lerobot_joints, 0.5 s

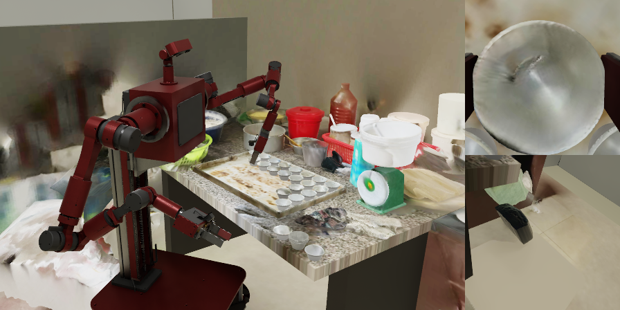R joints 81 -63 -75 -135 21 59 -7, 395 -439 79, 93 -3 -36, 9 -95 31, 92. L joints -21 38 37 -135 -108 68 98, 239 386 38, -35 -7 -93, -20 98 0, 63. Camera 850 -1618 820, -32 88 -34, 94 34 0
{"right_j1.pos": 80.6, "right_j2.pos": -63.3, "right_j3.pos": -75.1, "right_j4.pos": -135.2, "right_j5.pos": 21.5, "right_j6.pos": 58.9, "right_j7.pos": -6.9, "right_grip.pos": 100, "left_j1.pos": -21.1, "left_j2.pos": 38.0, "left_j3.pos": 36.9, "left_j4.pos": -134.6, "left_j5.pos": -107.9, "left_j6.pos": 68.1, "left_j7.pos": 97.7, "left_grip.pos": 68}

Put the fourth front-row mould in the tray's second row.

{"right_j1.pos": 80.6, "right_j2.pos": -63.3, "right_j3.pos": -75.1, "right_j4.pos": -135.2, "right_j5.pos": 21.5, "right_j6.pos": 58.9, "right_j7.pos": -6.9, "right_grip.pos": 100, "left_j1.pos": -21.1, "left_j2.pos": 38.0, "left_j3.pos": 36.9, "left_j4.pos": -134.6, "left_j5.pos": -107.9, "left_j6.pos": 68.1, "left_j7.pos": 97.7, "left_grip.pos": 80}
